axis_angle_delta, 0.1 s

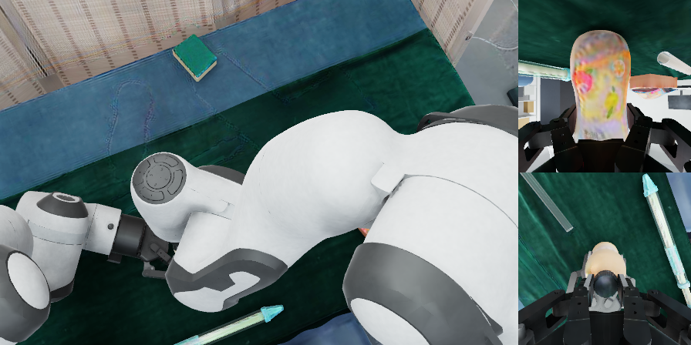R 409 27 210, 0 0 -100, -90 44 0, 27. L 410 27 87, -52 -80 -30, 84 -55 0, 53. Camera 139 6 1252, 30 -13 -94, -39 -92 0

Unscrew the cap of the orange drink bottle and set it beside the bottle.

right position: 0.2 0.1 0.3; rotation: 0.00 0.00 1.00 26.5; gripper: 0.0
left position: 0.3 0.1 -0.2; rotation: 0.45 -0.71 0.54 0.7; gripper: 1.4
